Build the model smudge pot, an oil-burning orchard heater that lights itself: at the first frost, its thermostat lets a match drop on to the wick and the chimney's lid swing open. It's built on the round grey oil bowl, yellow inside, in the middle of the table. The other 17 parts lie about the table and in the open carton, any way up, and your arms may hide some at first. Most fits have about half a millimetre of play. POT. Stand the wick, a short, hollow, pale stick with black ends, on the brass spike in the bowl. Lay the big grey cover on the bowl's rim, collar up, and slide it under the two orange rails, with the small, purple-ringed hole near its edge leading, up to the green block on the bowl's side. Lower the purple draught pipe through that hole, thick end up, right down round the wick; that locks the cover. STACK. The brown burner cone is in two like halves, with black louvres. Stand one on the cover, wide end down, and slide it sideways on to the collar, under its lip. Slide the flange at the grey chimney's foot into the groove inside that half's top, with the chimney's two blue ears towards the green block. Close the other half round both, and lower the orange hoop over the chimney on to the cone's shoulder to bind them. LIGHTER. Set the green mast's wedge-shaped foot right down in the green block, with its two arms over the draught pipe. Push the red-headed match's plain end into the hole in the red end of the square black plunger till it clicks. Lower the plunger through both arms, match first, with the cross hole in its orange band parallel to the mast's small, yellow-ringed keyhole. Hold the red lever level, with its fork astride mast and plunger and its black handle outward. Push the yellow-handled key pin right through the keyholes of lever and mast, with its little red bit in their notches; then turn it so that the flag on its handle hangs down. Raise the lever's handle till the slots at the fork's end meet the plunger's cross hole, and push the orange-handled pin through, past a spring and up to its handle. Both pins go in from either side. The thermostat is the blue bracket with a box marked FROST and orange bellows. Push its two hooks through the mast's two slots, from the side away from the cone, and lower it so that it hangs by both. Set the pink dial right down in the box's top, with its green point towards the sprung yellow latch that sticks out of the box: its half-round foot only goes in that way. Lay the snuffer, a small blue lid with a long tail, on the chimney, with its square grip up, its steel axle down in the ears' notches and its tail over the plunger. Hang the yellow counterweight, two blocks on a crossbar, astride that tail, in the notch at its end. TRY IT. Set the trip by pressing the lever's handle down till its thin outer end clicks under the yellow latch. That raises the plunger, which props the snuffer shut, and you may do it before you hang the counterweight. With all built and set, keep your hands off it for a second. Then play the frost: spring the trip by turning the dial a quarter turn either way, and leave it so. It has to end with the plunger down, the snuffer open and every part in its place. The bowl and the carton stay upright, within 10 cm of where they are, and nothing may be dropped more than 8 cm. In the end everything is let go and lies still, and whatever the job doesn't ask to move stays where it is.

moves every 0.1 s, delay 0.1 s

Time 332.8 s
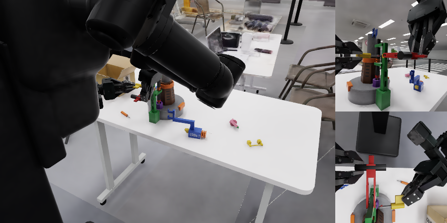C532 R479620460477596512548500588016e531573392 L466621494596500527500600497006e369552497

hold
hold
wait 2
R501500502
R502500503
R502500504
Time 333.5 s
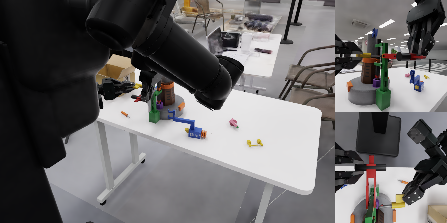C532 R480620462477596513548500588016e531574392 L466621494596500528500600497006e369552498

R502500504
R502500505
R503499506
R504499508
R506499510
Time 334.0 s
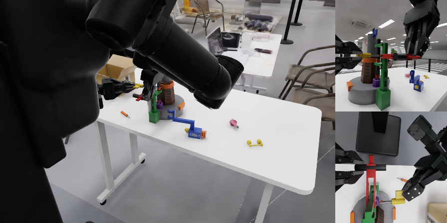C532 R481620464476596512548501588016e531573393 L466621494596500528500600497006e369552498

R507500512
R507499513
R506499511
R504499508
R503499507
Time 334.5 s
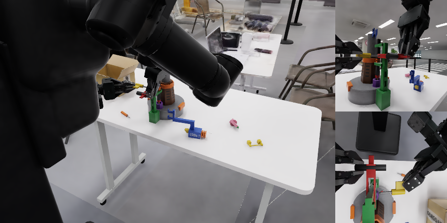C532 R484620469477596512548501588016e530573394 L466621494596500528500600497006e369552498

R503499507
R504499507
R504500507
R504499507
R503499505
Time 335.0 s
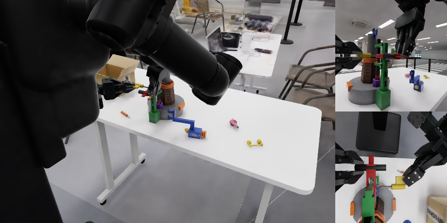C532 R486620472476596512548501588016e530572396 L466621494596500528500600497006e369552498

R502499504
R502500505
R502499504
R501499502
hold
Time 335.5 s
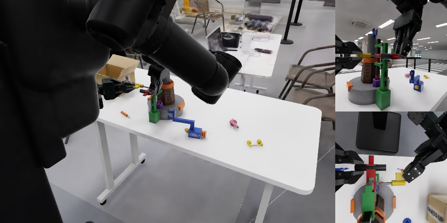C532 R486620474476596512548501588016e530572396 L466621494596500528500600497006e369552498

hold
L500499500501501500496
L501498500
L502499500
L504499499
L504500498
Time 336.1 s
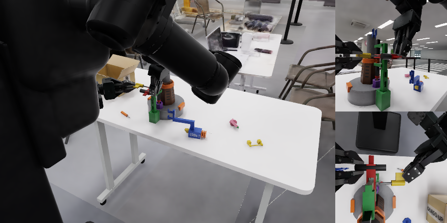C532 R486620474476596512548501588016e530572396 L466620494596500527500600498006e369552498

L505500497
L505500496
L506500496
L505500496
L505500496
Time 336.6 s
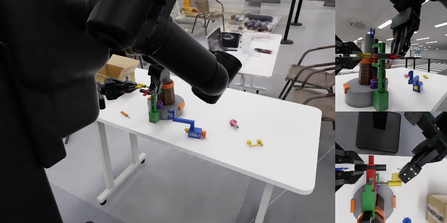C532 R486620474476596512548500588016e530572396 L469620493596500527500600498006e371553498

L503500497
L502500499
L500500499
hold
L502500498
L503500498
L504500497
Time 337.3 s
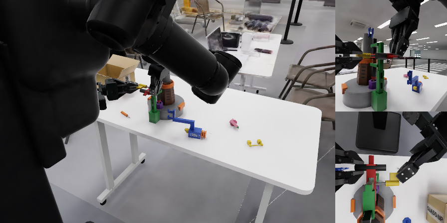C532 R486620474476596512548500588016e530572396 L470620492596500527500600498006e372553498

L505500497
L506500496
L506500496
L506500496
L507500496
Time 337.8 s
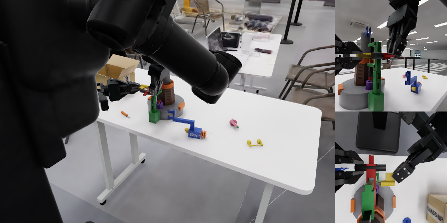C532 R486620474476596512548500588016e530572396 L473620490596500527500600498006e374554498

L506500496
L505500497
L505500497
L503500498
hold
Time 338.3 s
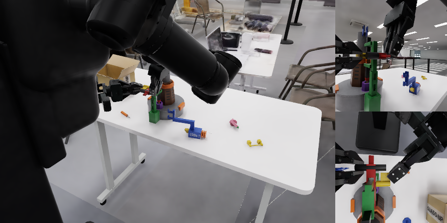C532 R486620474476596512548500588016e530572396 L475620489596500527500600498006e376555498

hold
hold
L500500499500500501520
L500500500500500501520
L500499500500500500516
hold
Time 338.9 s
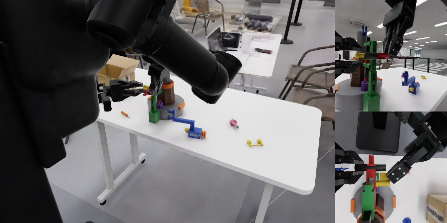C532 R486620474476596512548501588016e530572396 L475620489596501527500600498023e376555498

hold
hold
hold
L503500500500507500500
L506500500500515499500
L507500504501518500500
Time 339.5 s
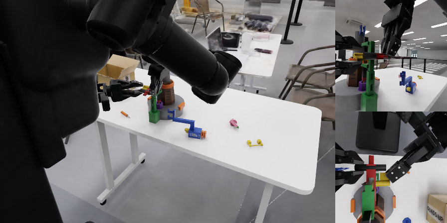C532 R486620474476596512548501588016e530572396 L476620488599500516501600497024e377553499

L507500504502518500500
L507499503502517500500
L507500502501517500500
L508499501501518500500
L508500502502518500500
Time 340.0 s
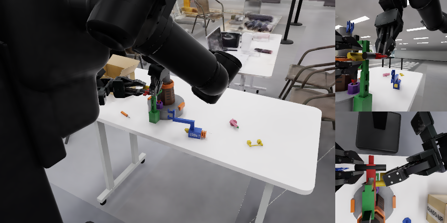C532 R486620474476596512548501588016e530572396 L479620487598500481500600497024e386547502

L508500502502518500500
L507500502501518500500
L508500501501518500500
L508501501502518500500
L506501501501510500500
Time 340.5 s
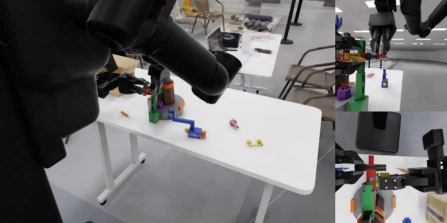C532 R486620474476596512548501588016e530572396 L482620487588499453500600498024e396546502

L503502500
L499503498
L499502498
L500501498
hold
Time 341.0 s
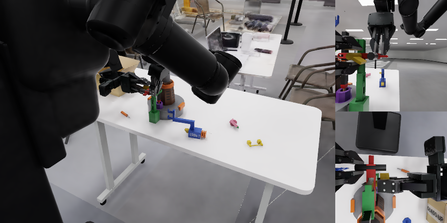C532 R486620474476596512548501588016e530572396 L483620487587500451500600499024e401547501

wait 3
L500500500500500500476
L500500500501500500476
L500500500500500500487
L500500500500500501486
L500500500500500500486
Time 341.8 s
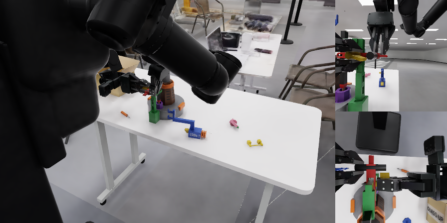C532 R486620474476596512548501588016e530572396 L483620487587500451499600499015e400546501

L500500500515500492490
L500500500530500484490
L500499500535500481490
L499500500535500481490
L499500499534499481490
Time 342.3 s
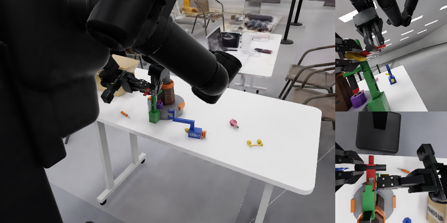C532 R486620474477596512548501588016e530572396 L483620487587501450525586545015e396547502

L499500499533499481490e489514496
L499501499534499481490e493518494
L499501500534499480490
L499501499519500489490
L500501499504500498490
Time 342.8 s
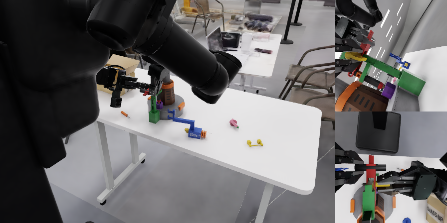C532 R486620474476596512548501588016e530572396 L482620487588500452544539581015e394553500

hold
hold
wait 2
L500500500500500500514
L500500500500500500509
L500500500500500500507
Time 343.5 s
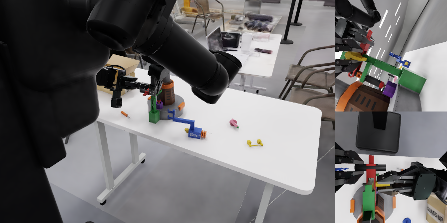C532 R486620474476596512548501588016e530572397 L483620487588500452544539581023e394553500

hold
hold
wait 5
R500498500496500502490 L494500503
R501497500492500504490 L489500506
R501496502491501505490 L482501510500499501500
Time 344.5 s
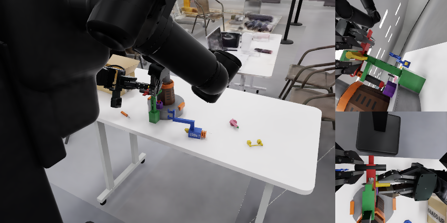C532 R486620473473596507548507588016e530571398 L481620488588500452544539581023e392552500

R501496502492501505490 L478501513499498502500
R501496502492500505490 L480503511495495505500
R502496502491500505490e504485514 L486504508492493508500
R502496503491500505490e504482515 L490504505491491510507
R503496503491500504490 L492503505490489510507
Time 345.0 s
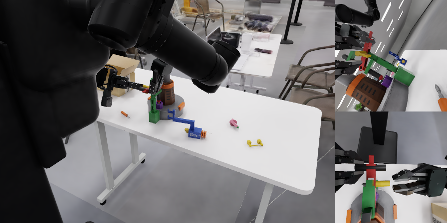C532 R487618474463593490546527584016e530566405 L472623493592507462528553580026e385548502

R502496502491500504490 L493503503489489511505
R501496502491500504490 L493504503489489511500
R501497502495500502490e503486510 L493503504490489511500
Re506486505 L493504504490489511500
R502499499 L493503503489489511500
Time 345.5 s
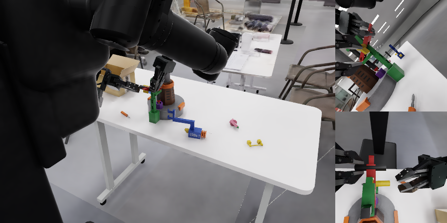C532 R486617475459589482545537581016e530561409 L469626495595520478502569572029e380541503

R502500499 L493503503489489511500
L494503503489489511500
L494503504490489511500
Re505492501 L494503503490489511500
Re505490502 L493503503489489511500
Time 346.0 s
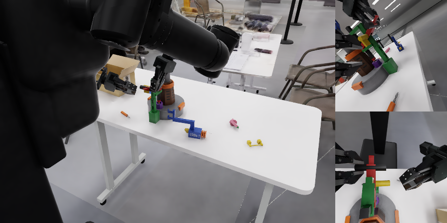C532 R486617474459589482545537581016e531559410 L465629497592538492473579555029e375534504

R502499500 L494503503489490510500
L494503504490490510500
L494503503490489511500
L494503503490489511500
L495502503490489510500
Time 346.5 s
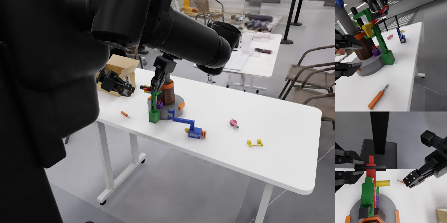C532 R487617474459590482545537581016e532557410 L461633499583556500447579532029e372529503

L495502503490489510500
L495502503490489510500
L496502503490489510500
Re503494501 L496503503489490510500
Re503494501 L496503503489490511500
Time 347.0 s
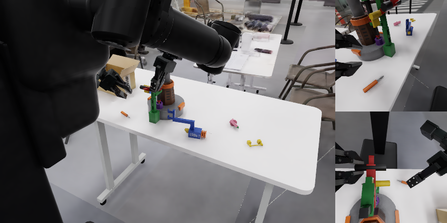C532 R486617474459589482545537581016e532557410 L457636500569572503428569504029e370526503

L495503505491489511500e497499499
L496502504491489510500e497500499
L495503502489489510500
L495504503489490510500
L496504505490490510500
